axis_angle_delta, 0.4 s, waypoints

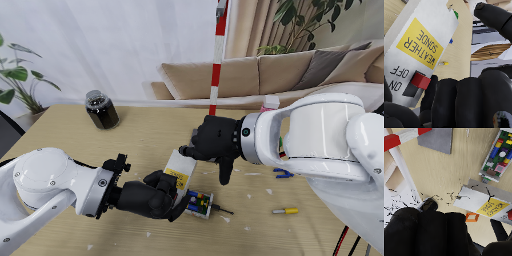R 398 -54 270, 0 8 -100, -65 -76 -6, 86, tips -28 -85 212, -12 -205 208, -4 -128 129, 4 -129 100, 23 -132 101. L 346 44 212, 65 -26 -71, -37 -93 0, 67, tips -41 112 201, -22 199 197, -21 139 96, -6 135 87, 10 128 81. Camera 161 -12 621, 68 1 -74, 0 -100 -1

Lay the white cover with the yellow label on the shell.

right position: 0.5 0.3 1.7; rotation: -0.42 -0.26 0.87 5.0; gripper: 8.8; thumb: 0.0 0.0 0.0; index: 0.0 0.0 0.0
left position: 1.0 -2.0 1.3; rotation: 0.04 -0.28 -0.96 6.5; gripper: 2.4; thumb: 0.0 0.0 0.0; index: -0.1 0.1 0.0
